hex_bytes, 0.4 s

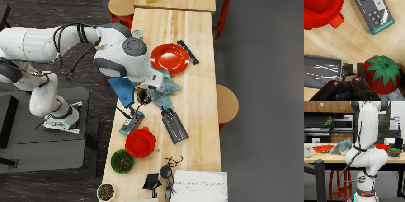R -45 767 400, 1 100 2, -51 -1 86, 39. Camera 1040, 0 89 45, 100 0 0

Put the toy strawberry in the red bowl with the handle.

91374C7DC804811886FEF
